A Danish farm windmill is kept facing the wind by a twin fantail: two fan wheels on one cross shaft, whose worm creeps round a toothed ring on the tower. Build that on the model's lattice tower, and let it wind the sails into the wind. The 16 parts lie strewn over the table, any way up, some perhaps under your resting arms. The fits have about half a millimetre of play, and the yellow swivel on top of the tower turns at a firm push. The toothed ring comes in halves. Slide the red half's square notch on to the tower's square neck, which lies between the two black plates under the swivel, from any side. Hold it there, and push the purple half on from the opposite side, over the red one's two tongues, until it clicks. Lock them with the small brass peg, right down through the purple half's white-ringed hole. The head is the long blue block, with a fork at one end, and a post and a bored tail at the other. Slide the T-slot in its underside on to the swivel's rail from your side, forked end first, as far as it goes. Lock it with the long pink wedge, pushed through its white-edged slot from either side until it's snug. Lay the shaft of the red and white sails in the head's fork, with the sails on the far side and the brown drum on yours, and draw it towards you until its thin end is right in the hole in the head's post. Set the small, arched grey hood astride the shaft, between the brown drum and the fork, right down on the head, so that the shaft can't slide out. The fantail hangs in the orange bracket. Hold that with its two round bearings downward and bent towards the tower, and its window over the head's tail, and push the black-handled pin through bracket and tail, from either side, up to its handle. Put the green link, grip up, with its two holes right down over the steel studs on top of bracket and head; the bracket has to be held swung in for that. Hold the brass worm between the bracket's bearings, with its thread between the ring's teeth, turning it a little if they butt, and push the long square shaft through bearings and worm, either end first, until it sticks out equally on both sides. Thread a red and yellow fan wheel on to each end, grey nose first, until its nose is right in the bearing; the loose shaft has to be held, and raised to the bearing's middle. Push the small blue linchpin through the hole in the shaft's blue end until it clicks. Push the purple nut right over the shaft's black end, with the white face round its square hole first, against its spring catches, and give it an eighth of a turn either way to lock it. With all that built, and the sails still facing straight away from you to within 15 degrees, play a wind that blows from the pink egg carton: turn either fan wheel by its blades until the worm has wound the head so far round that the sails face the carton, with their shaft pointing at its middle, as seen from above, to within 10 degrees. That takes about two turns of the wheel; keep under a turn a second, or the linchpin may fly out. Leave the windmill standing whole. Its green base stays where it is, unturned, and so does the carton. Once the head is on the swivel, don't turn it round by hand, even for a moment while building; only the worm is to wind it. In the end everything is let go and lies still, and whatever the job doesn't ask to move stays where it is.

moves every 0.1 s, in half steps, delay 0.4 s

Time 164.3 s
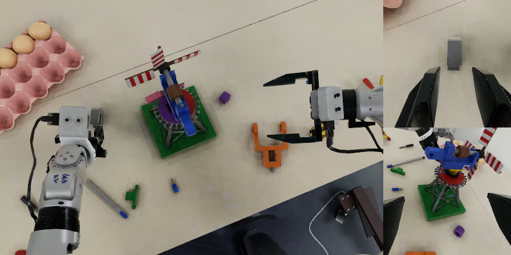C574 R529660305403526501494474596082e591635264 L447696309503571570600500496031e452647239

R518498503480516518500
R519500501479514516500
R521500502478516517500
R517500500484512513500
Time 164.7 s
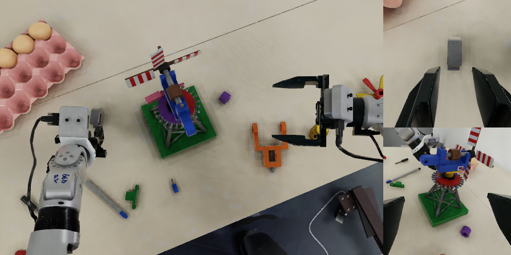C574 R531659305401515508505485599082e592635262 L447696309503571570600500496031e452647239

R511500500491508507500
R506500502
R506502500e505506493
R506504500
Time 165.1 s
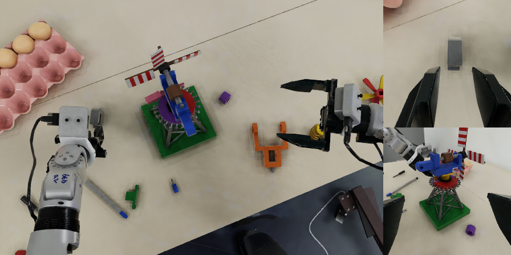C574 R534659305401507515514498599082e593635261 L447696309503571570600500496031e452647239

hold
R499494502
hold
hold
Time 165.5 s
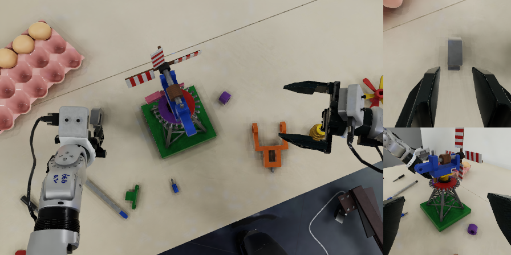C574 R535660305402506517517501599082e594635260 L447696309503571570600500496031e452647239

hold
hold
hold
L498510510
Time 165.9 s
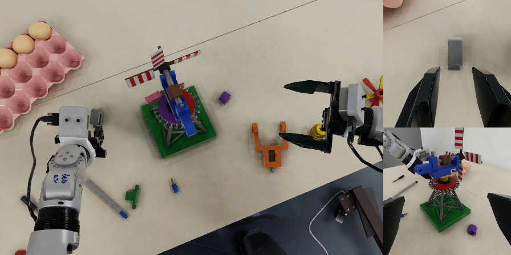C574 R535659305402505517517500599082e594636259 L447696309503571570600500496031e452647239

L500516517
L497520520
L496518511
L496516509
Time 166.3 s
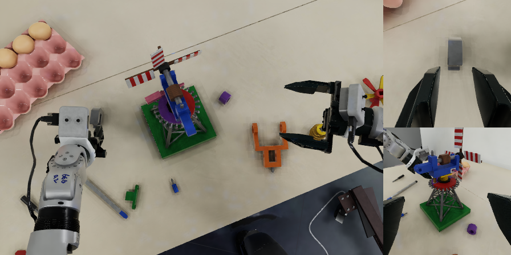C574 R535659305402506517517501599082e594636259 L447696310503571570600499497031e452648240

L498514510
L502514511
L499514508
L498512506
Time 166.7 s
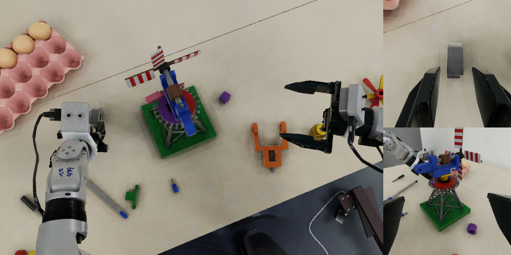C574 R535659305402506517517501599082e594636259 L447698312503571570600499497031e455649243

L499510504
L501508503
L501508503
L503506503
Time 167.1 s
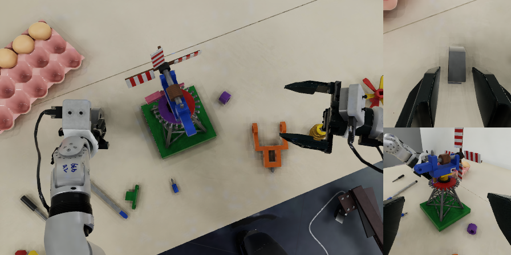C574 R535659305402506517517501599082e594636259 L447700314503571570600499498031e458650245

L502504501
L503504499499504504469
L503504499497504503469
L501504498497504503484
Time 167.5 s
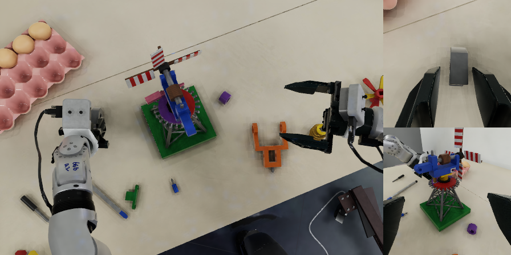C574 R535659305402506517517501599082e594636259 L447701315502571571600499498031e459650246

L501504498497502501485
L503504499500502500485
L503504499500500500485
hold
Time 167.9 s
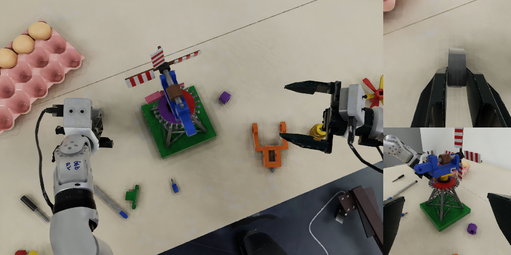C574 R535659305402506517517501599082e594636259 L447701315503571570600500497016e460650247

L503502499
hold
hold
hold
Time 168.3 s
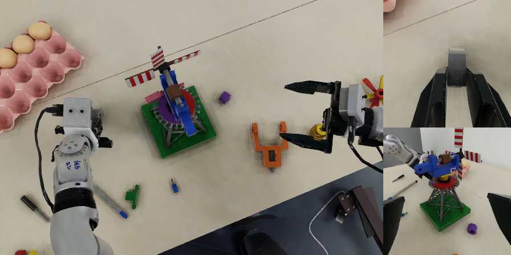C574 R535659305402506517517501599082e594636259 L447701315503571570600500496016e460650247

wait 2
R490506494517496496500 L499478497
R480510486531490492500 L499454497
R471510480542488490500 L520440486508510495490
R469510480543488489500 L544434480521520491490
R469512480544488487500 L563446470530530488490
R470512478544486487500 L575454471534534485490
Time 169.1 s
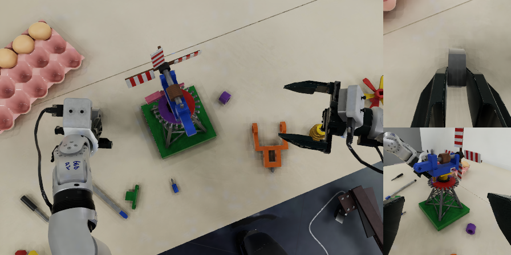C574 R534660305401506516516496599082e594636259 L446700314502572569600501496016e458649245

R468512477544486487500 L575454473538534485490
R468514477543486489500 L570452473540532485490
R468512477545486489468 L567452470540532485490
R469510480545486489468 L563450470539532487490
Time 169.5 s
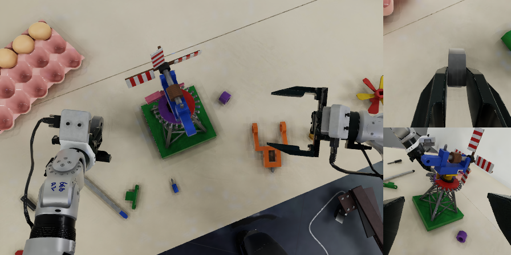C574 R529662302401511511506466594082e593639261 L452694306515565574599497483016e449648233

R469508480545486489480 L559452469541532488490
R467508479545486489500 L558454466541530488490
R465508478545486489500 L557454464540530490490
R467508479543486489500 L555452463540530490490
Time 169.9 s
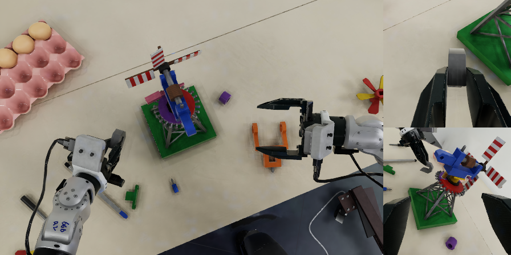C574 R524665299402517508497446584062e592641262 L462691299532551580594492467016e446649223

R467508481543486489500 L554456461538530489490
R467508481542486490500 L552458460538530489490
R467508481544488491500 L552460458538530491490
R467508481545488489500 L553462456538530489490
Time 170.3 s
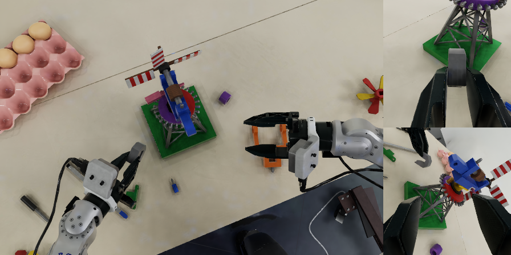C574 R519667295403523505485424563050e591642263 L473686290552530580585493448016e445651215

R467506481545488489500 L536470473526520493490
R467506481544486491500 L514478490516510498490
R467506481544486491500e492522505 L502488501506502500490
R467506481545486489500 L499490502
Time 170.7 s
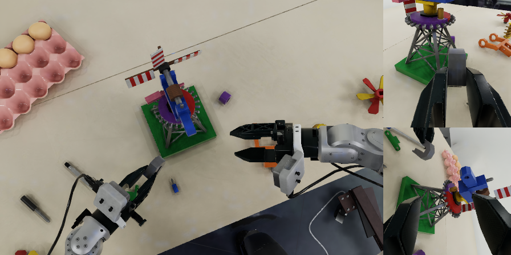C574 R514669293404529504476413543050e591642264 L481682283565514575576498435016e446653211

R469506482545488489500 L499490502
R469508482545488489500 L499490502
R467506481545488489500 L499492502
R467508481543488489500 L499496502
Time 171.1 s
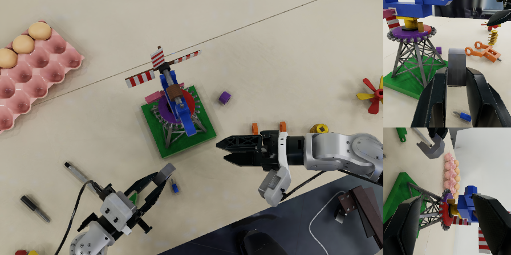C574 R509670289406534505468407517050e590644265 L484680281570507571571501430016e446654210

R467510479544486487500
R468510477543486489500
R466512476543486489500
R467512479538488489500
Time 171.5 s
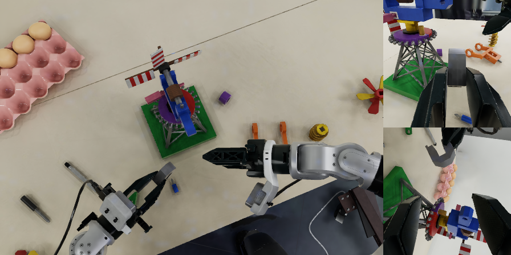C574 R504672287408539508461409489050e588647266 L484679281570506571571502430016e446654210

R474508484529492492500
R481508488517494494500
R482506491510496497500
R479506492507496498500
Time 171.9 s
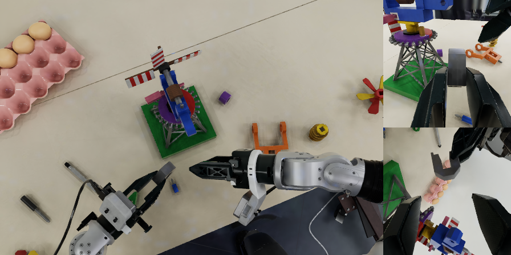C574 R499673284410543512456418464050e585651268 L484679281570506571571502430016e446654210

R481508495
R482508497504496500500
R482508495504496500500
R485506494
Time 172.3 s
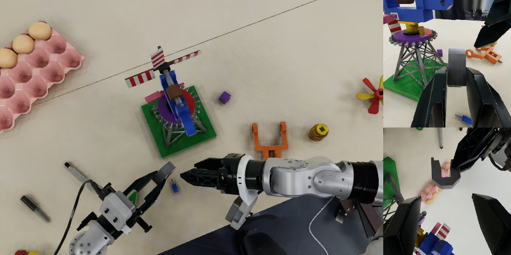C574 R495675282412544514454424454050e582653270 L484679281570506571571502430016e446654210

R490502492
R494500493
R496500494
R494500493
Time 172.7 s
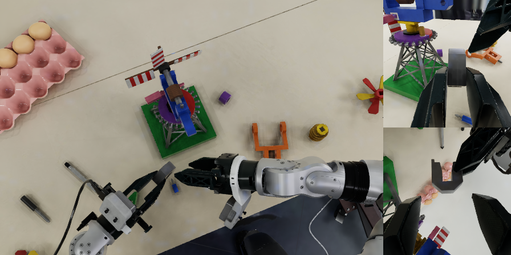C574 R493676283412544514454425452050e579655270 L484679281570506571571502430016e446654210

R494498493
R496498494
hold
hold
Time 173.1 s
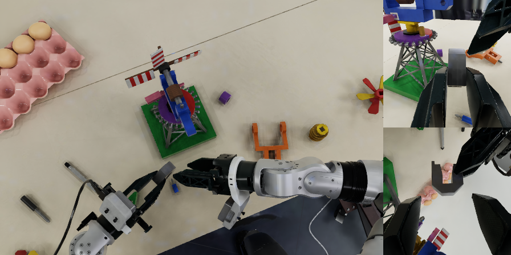C574 R492676282412545514454425451050e579655271 L484679281570506571571502430016e446654210

hold
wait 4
R490506505
R480510507
R479516511
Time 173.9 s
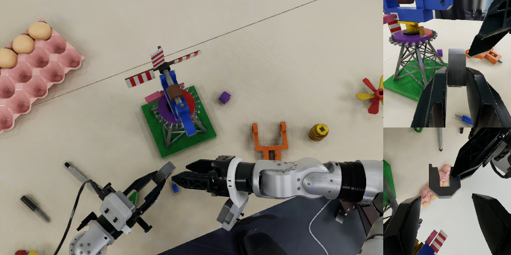C574 R492676282412545513455425451050e578656271 L484679281570506571571502430016e446654210

R488516510
R491514507
R489510506
R487510506
R489510506
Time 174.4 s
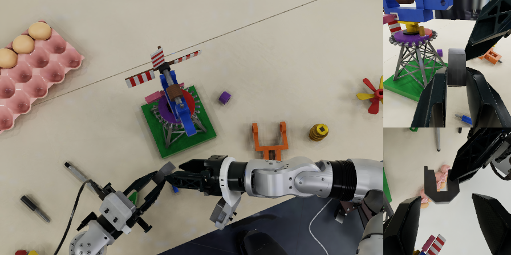C574 R488678282411544513456425451050e575657272 L484679281570506571571502430016e446654210

R493508506
R495504507
R496504505
R496504505
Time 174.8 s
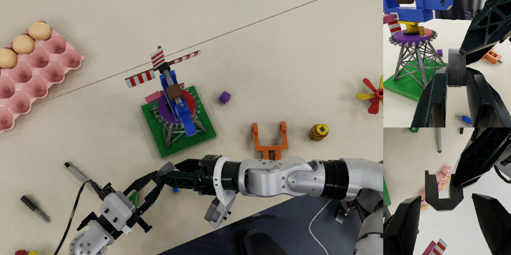C574 R486679282411544513456425451050e573659272 L484679281570506571571502430016e446654210

R499504504
hold
R499500502500500500460
R499500502500500500460
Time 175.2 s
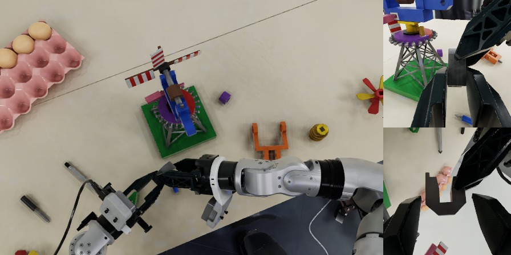C574 R485680283411544513455425451050e572659273 L484679281570506571571502430016e446654210

R499500502500500500465
R499500502500500500466
R499500502500500500466
hold
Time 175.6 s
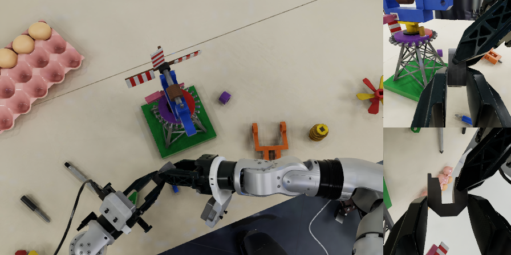C574 R485680283412545513455426451036e572659273 L484679281570506571571503430016e446654210

hold
hold
hold
L501500498500500500532
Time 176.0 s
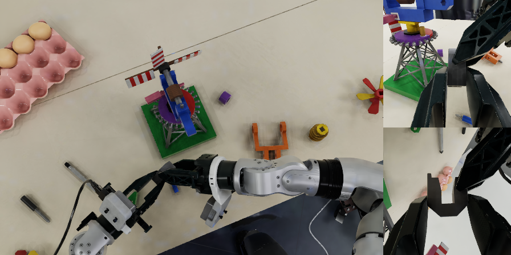C574 R485680283411545513455426451036e571659273 L484679281570506571571503430016e446654210

L501500498500500500532
L501500498500500500524
L498500499500500500505
hold
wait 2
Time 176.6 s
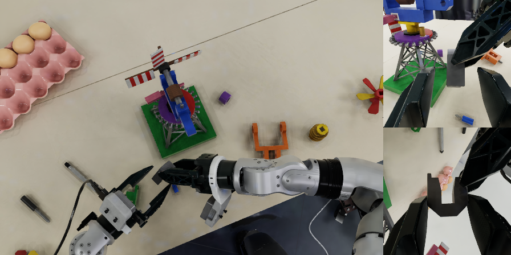C574 R485680283412545513455426451036e571659273 L484679281570506571571503430044e446654210

L482500485
L467498468
L447482465500498500535
L439464470501496498535
L448464480501494498521
L453454499501494496500
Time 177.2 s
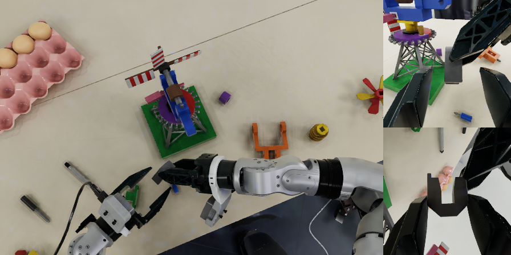C574 R485680283412545513455426451036e571659273 L483680279570506571571503429047e446653209

L456440513501492496500
L454436521500490496500
R508458490505504491490 L450430524498490495500
R515416482510508485490 L445424526498490495500
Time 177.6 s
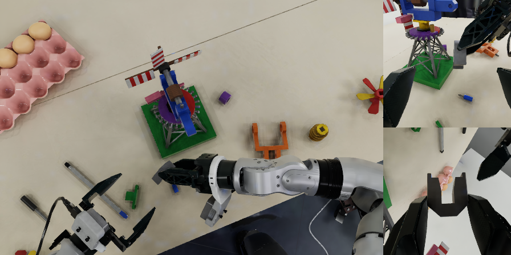C574 R485680283412545513455426451036e571659273 L474675274569507572572503431081e445646205

R516396485514510480490 L459448518498492495500
R516408498513512477490 L477476510498494495500
R517432506510512478490 L490494505
R517442524512516475490 L492496503
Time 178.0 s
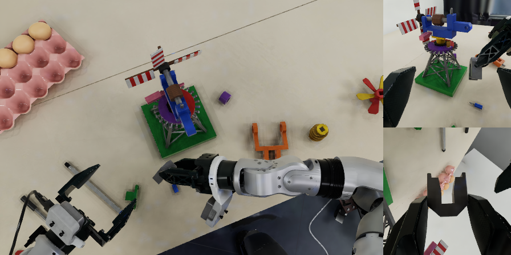C574 R486674282414549517450430448036e571656275 L465662277566506575575502434081e444639204

R515442538515520467490 L492494503
R511446556518522464490 L494494504
R512458564516524463490 L495496502
R512472575516524463490 L496498500
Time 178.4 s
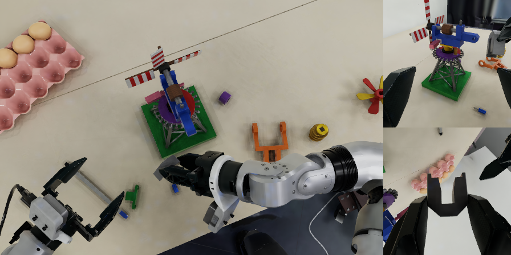C574 R488659283423557528438444445036e566646280 L463660278565506576576499435081e444636204

R510478581516524463490
R507490588516524463490
R503496593515524465490
R505502577512520475490e472460494
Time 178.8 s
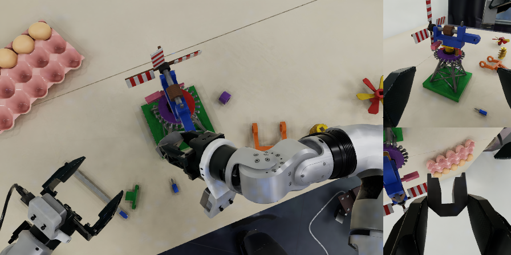C574 R489649291437565543425463446036e560635283 L462659278565506576576499435081e443636204

R505510577512518481490e477472493
R503520572508514484490
R498522568508512486490
R501512560508510490490
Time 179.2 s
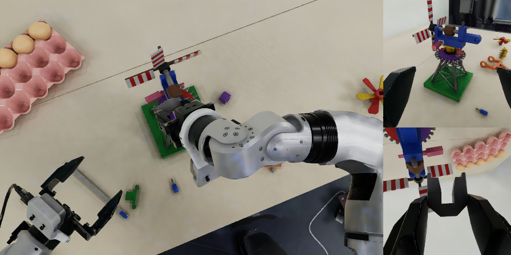C574 R488646303456571556414484452036e553627283 L462659278564506576577499436081e444636204

R502506550509510493490
R504500534506508496490
R504504523505506498490
R504508517
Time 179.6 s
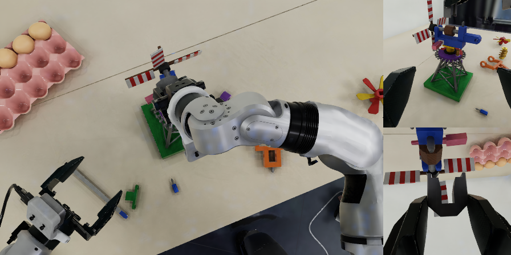C574 R487650314467572561410495457036e548624282 L462659278564506576577499436081e444636204

R503512514
R504514512
R503512510
R501512509
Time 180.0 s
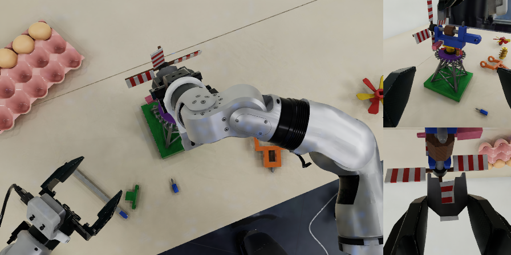C574 R487652318470571564409499459036e546625282 L462659278564506576577499436081e444636204

R501510509
R503504510
R503498508
R503496508
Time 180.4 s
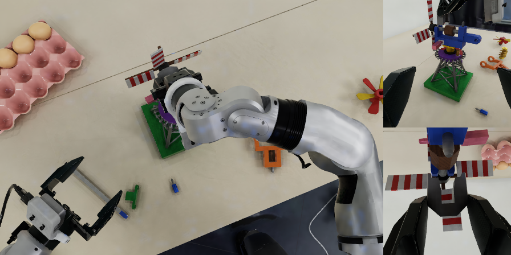C574 R487655319471571564408499460036e546626282 L462659278564506576577499436081e444636204

R503498508
R503498508
R502496505
R502498505
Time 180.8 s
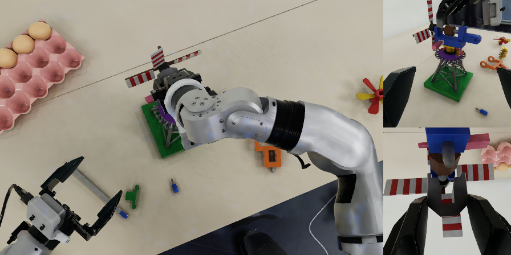C574 R487656319471571564409499460036e546627282 L462659278564506576577499436081e444636204

R503498503
hold
hold
hold
hold
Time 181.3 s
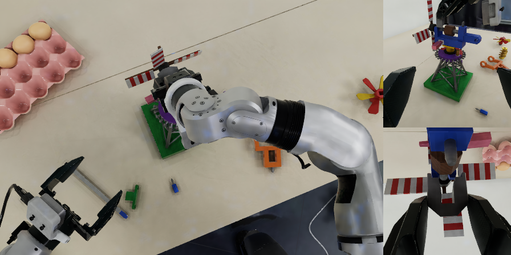C574 R487656320471571565408499460036e546627282 L462659278564506576577499436081e444636204

R500500500501500498490
R500502500
R498504499
R498504499
R500506500
R500506500
R500508500499502497490
R500508500
R500510500
R502508501
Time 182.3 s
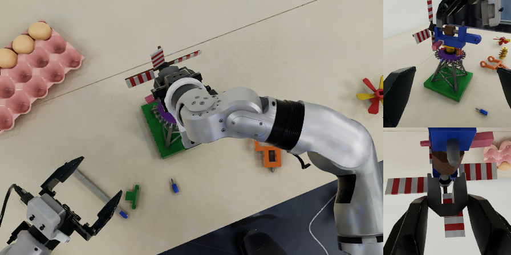C574 R487656320472570565408499461036e545627282 L462659278564506576577499436081e444636204

R500508500
R500510500
R500510500
R501512498
